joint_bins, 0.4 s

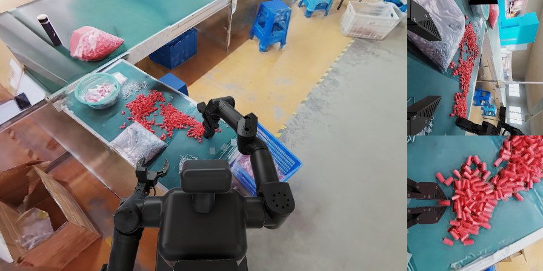R joints -86 -1 97 -31 -110 69 -16, 566 -44 23, 11 5 -99, 45 -90 0, 11. L joints 47 13 10 -143 13 16 -3, 375 243 113, 95 -11 -28, -12 -99 -2, 108. Camera -198 11 1196, 55 -2 -84, -1 -100 1

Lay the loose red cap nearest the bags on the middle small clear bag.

125 123 123 120 121 131 117 11 128 128 128 128 128 128 128 255
